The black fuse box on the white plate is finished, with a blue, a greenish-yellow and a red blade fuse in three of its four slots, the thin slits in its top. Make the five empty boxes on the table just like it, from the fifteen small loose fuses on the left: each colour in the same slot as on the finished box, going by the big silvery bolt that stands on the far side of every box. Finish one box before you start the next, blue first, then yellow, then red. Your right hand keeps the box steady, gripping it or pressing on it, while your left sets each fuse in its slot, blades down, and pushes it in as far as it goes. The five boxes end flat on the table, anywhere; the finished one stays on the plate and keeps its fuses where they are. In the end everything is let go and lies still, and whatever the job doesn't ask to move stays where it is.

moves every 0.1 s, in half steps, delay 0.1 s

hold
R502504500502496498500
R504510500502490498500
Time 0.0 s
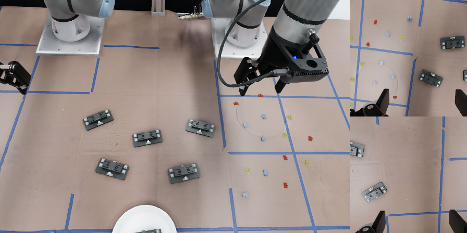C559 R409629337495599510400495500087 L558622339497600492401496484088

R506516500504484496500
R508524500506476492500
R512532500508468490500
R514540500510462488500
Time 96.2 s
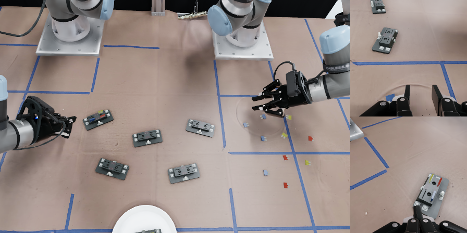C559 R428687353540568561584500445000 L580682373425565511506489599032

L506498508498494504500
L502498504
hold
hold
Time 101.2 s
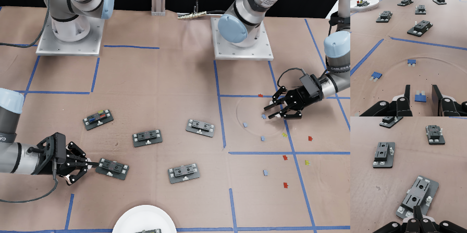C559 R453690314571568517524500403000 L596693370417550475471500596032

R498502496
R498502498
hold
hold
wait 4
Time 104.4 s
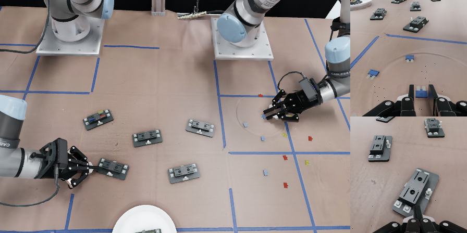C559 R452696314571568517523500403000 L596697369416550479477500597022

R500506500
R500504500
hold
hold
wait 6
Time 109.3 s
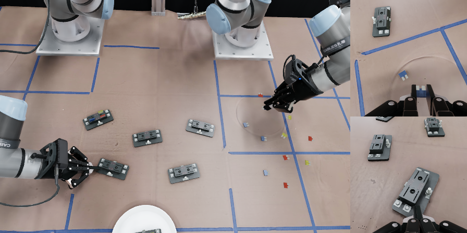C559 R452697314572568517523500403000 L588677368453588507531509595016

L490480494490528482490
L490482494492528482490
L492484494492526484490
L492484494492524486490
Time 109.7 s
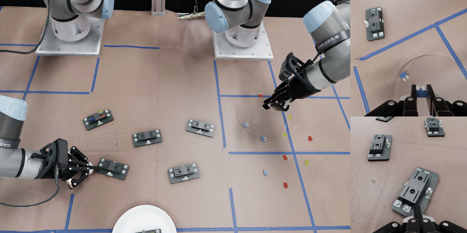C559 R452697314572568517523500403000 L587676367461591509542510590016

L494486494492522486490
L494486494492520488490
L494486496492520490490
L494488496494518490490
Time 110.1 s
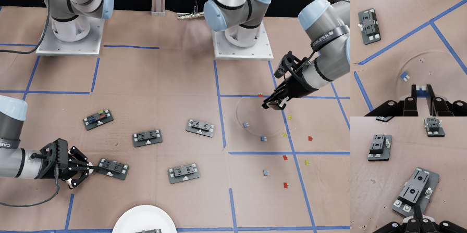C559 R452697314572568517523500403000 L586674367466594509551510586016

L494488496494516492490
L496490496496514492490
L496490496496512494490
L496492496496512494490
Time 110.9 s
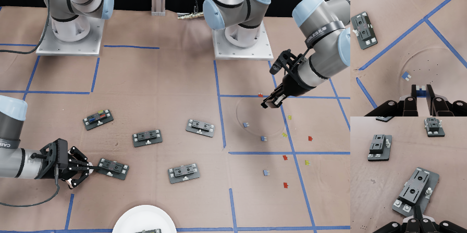C559 R452697314572568517523500403000 L585672366473596509560510579016

L496492498496512494490
L496492498496514494490
L496492498494514494490
L496492498496510494490
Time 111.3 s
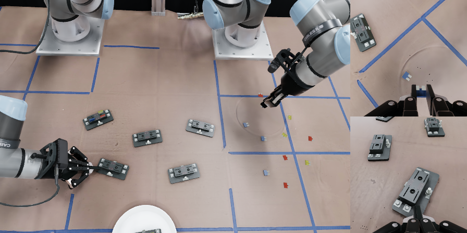C559 R452697314572568517523500403000 L585672366475596509565509576016

L498494498496508496490
L498496498
hold
hold
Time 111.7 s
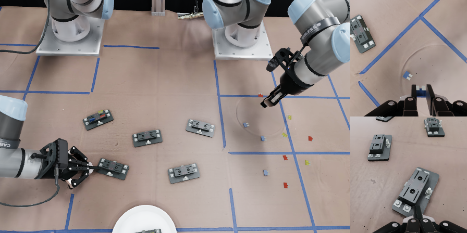C559 R452697314572568517523500403000 L585671366477597509567509574016

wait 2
L496500492498502498490
L486502468494510494490
L467506430490524488490
L437512383482538482490
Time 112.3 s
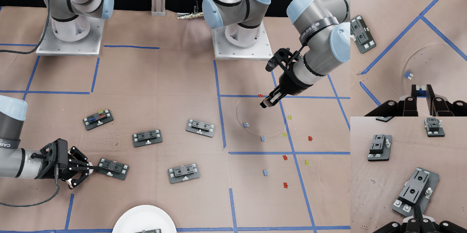C559 R452697314572568517523500403000 L583671364479597508569509571016

L395518339474554476490
L344524303464568472490
L361520337470556476490
L312526324464562476490
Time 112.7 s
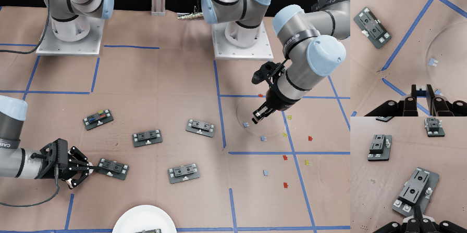C559 R452697314572568517523500403000 L571673344490599500585508553016

L258532322458568476490
L293528358466554482490
L233534360460562482490
L293526404470546488490
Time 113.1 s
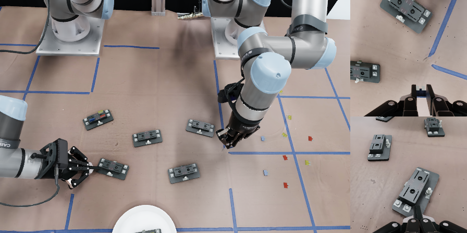C559 R452697314572568517523500403000 L546676325497599487596506529016

L233532408462554488490
L293524438472540492490
L232532446464548492490
L292526466474536494490
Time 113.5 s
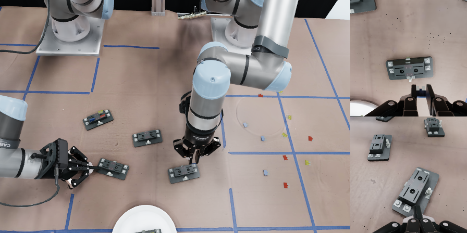C559 R452697314572568517523500403000 L518679315498596474600504508016

L240532480468542494490
L300524490476532496490
L260530506470538498490
L248532524470538500490
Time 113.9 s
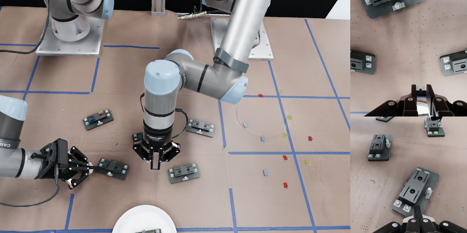C559 R452697314572568517523500403000 L491682312495593463600502492016

L298526524476532500490
L310526532478528500490
L354520531482522502490
L398516523488514500490
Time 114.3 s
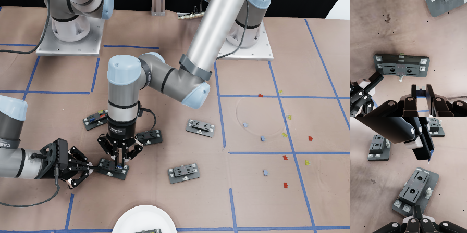C559 R452697314572568517523500403000 L466685315490588454598500479016

L436510515492510500490
L466508508496504500490
L484506504
L494504500
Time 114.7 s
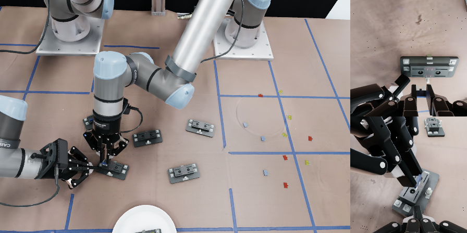C559 R452697314572568517523500403000 L458686317488587452597500475016

L498504500
hold
hold
hold
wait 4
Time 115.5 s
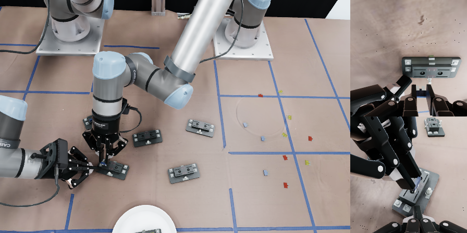C559 R452697314572568517523500403000 L458687317488587452597500475016

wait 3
L500504500
L500508502
L502510502500502500490
L502512504
L502512504
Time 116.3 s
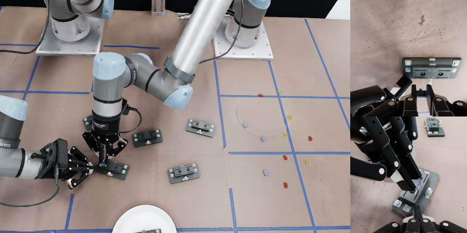C559 R452697314572568517523500403000 L458687317488586451597500475016

L502514504
L502512502
L502512502
L502512502
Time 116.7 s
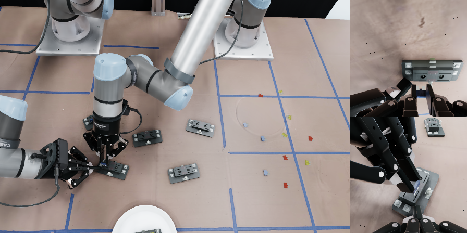C559 R452697314572568517523500403000 L458688317487586451597500474016

L502512502
L502512502
L502512502
L502510502
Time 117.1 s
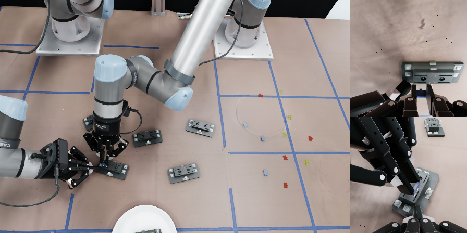C559 R452697314572568517523500403000 L458690317487586451597500474016

L502510502
L502508502
L502508502
L502508502
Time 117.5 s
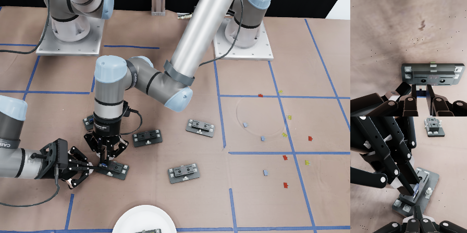C559 R452697314572568517523500403000 L458690317487586451597500474016

L502506502
L502506502
L502506502
L502506500
L502506500
L502504500
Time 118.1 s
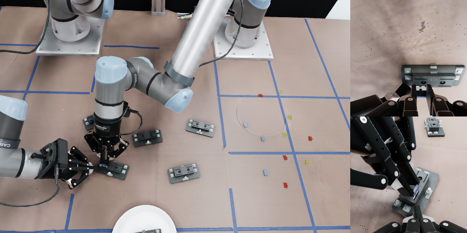C559 R452697314572568517523500403000 L458691317487587451597500474016

L500504502
hold
L500504502
L500504502
L500504500
L500506500
L500506502
L500506502
L502506502
L502504502
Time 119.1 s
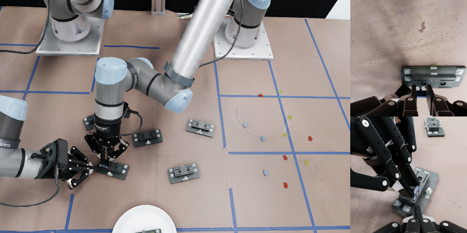C559 R452697314572568517523500403000 L458692317487586451597500474016

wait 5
L500504502
L500506500
L498506500
L498506500
L498506500
L498504500
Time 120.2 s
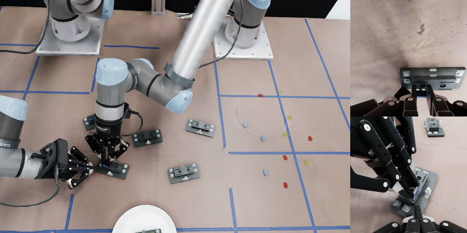C559 R452697313572568517523500403000 L458693317487587452597500474016

L498504498
hold
hold
hold
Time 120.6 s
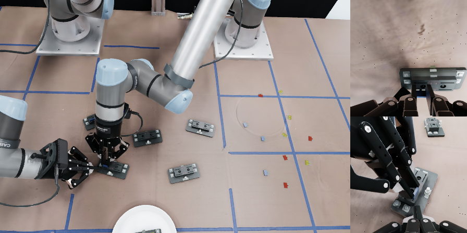C559 R452697313572568517523500403000 L458693317487587452597500474016

hold
L498500500500500500516
L500498500500500500516
L500498500500500500516
L500498500500500500516
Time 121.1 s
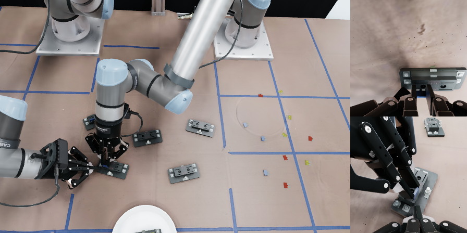C559 R452697313572568517523500403000 L458693317487587452597500474016

L500486500500500500515
L498472500
L498464500
L500458500508490506500
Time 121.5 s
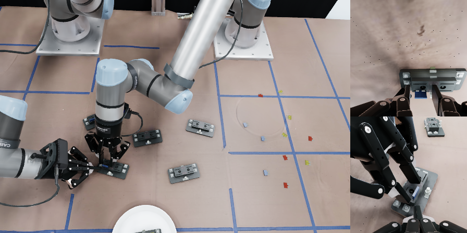C559 R452697313572568517523500403000 L458692317488587452597500474032

L502458500516480510500
L508460500522468516500
L512460500528462518500
L510468500522468514500
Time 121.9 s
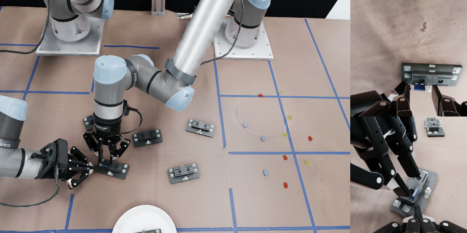C559 R452697313572568517523500403000 L459689318488590457598505483032

L508474500516478510500
L504480498508486506500
L500486498504494504500
L498488496
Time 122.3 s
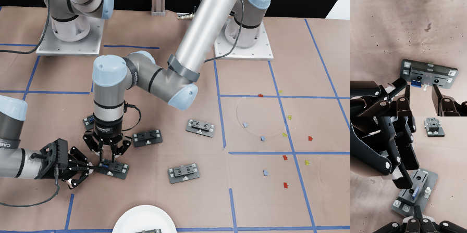C559 R452697313572568517523500403000 L460687318488592462599510492032

L498490496
L498490496
L498490496
L498490496
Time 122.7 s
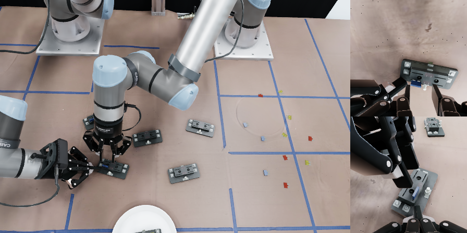C559 R452697313572568517523500403000 L460687318488592463599510493032

L498490496
L498490496
L498492498
L500496498
hold
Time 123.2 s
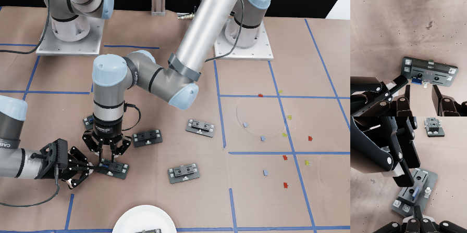C559 R452697313572568517523500403000 L460685318487592462599511493032

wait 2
L514502496500496500500
L550504486506486504500
L604506471512472508500
L672508458522456514500
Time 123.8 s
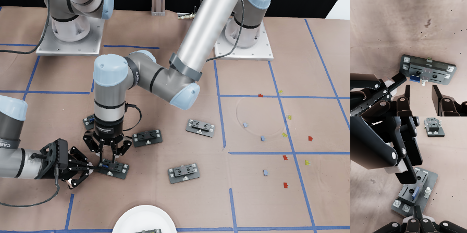C559 R452697313572568517523500403000 L463685316488592463599512496032

L740510452530436522500
L706508462526446518500
L748508470530432524500
L786508485534420530500
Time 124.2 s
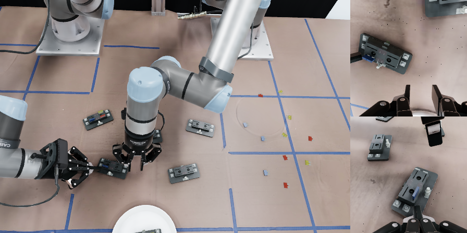C559 R452697313572568517523500403000 L488686311488595470596519520032

L734506494528434526500
L774504511534418532500
L700504516526438524500
L740502534530422532500
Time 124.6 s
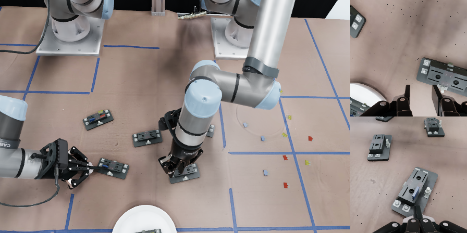C559 R452697313572568517523500403000 L519686309485596478582525551032

L767498558534408538500
L720498554528422532500
L737496576530410540500
L737492594532402544500
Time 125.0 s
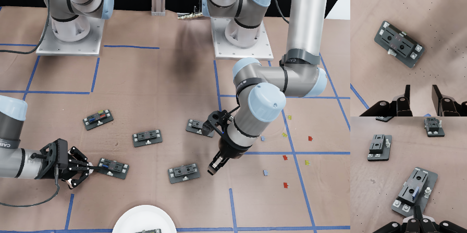C559 R452697313572568517523500403000 L548685315478596483557527578032

L685494580526420536500
L687492594526412540500
L675490602524410542500
L667488608524408544500
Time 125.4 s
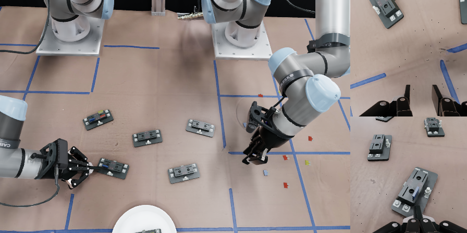C559 R452697313572568517523500403000 L572684325468593484520524595032

L651486605522412544500
L621488593518424538500
L587490571514442530500
L554494548508462520500
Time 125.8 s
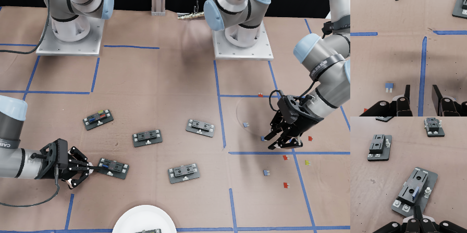C559 R452697313572568517523500403000 L590682337459589478482516597032

L530498528504478512500
L514500516502488506500
L504502508502494504500
L500502506
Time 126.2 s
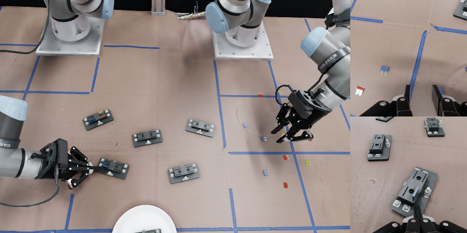C559 R452697313572568517523500403000 L594682340457587476472513595032

L498504504
L498504504
L498504504
L498504502
L498504502
L498504502
L498502502
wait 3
L506514508500496506500
L526540520498482526500
L552566538492462550500
